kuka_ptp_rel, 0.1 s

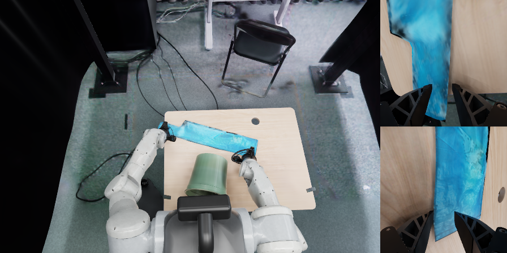R joints -101 -64 75 -90 -57 31 33, 377 -304 20, 53 -18 -83, 79 -25 56, 29. L joints 57 -69 -41 -52 49 4 -39, 530 158 19, 44 -14 -89, -84 28 -46, 28. Camera 21 32 1316, 39 -1 -92, -3 -100 0

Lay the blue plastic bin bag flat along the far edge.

R: PTP_REL {A1 0.23, A2 -0.02, A3 0.00, A4 0.19, A5 -0.01, A6 -0.07, A7 0.00}
R: GRIP(29.7)
L: PTP_REL {A1 -0.19, A2 -0.23, A3 0.02, A4 0.62, A5 0.02, A6 -0.24, A7 0.31}
L: GRIP(29.2)
